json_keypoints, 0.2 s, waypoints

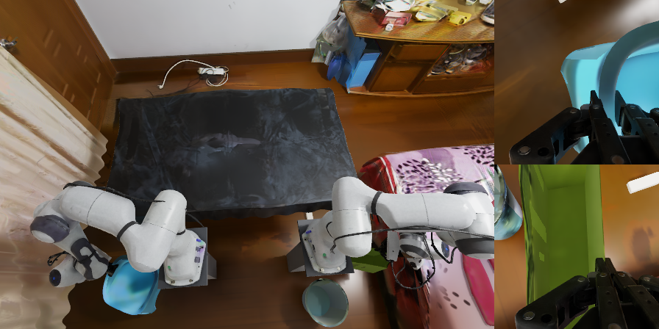R -45 -663 466, 15 35 -93, 94 -33 3, 2. L -16 748 413, 22 -21 -95, -55 -84 6, 17. Camera -197 42 1842, 46 -3 -89, -7 -100 0
{"right": {"points": [-63.2, -705.1, 577.5, -55.8, -659.7, 466.1, -34.8, -667.1, 466.8]}, "left": {"points": [-42.3, 773.5, 527.8, -26.4, 732.9, 414.5, -6.4, 763.5, 412.3]}}

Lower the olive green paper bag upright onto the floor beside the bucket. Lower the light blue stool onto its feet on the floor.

{"right": {"points": [-82.7, -706.1, 548.3, -66.6, -668.6, 435.0, -48.6, -677.4, 436.4]}, "left": {"points": [-43.4, 739.6, 469.3, -21.5, 703.6, 356.5, -11.7, 720.9, 354.6]}}
